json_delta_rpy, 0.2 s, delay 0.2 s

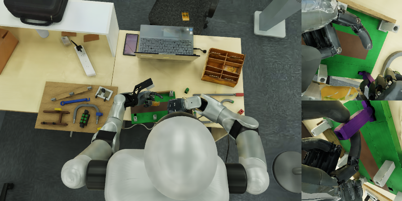R 342 -75 58, 13 5 -99, -17 99 3, 15, tips 29 113 123, 18 135 132, 2 107 74, -19 110 78, -39 109 74. L 393 12 123, -47 -87 -11, -65 26 71, 59, tips 55 -100 121, 64 -165 128, 28 -105 67, 7 -114 72, -12 -119 68. Camera -21 46 1323, 33 1 -94, 3 -100 0

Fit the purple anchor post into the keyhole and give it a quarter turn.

{"right": {"position": {"x": 0.7, "y": 0.1, "z": -3.7}, "grip": 0.00}, "left": {"grip": 0.60}}
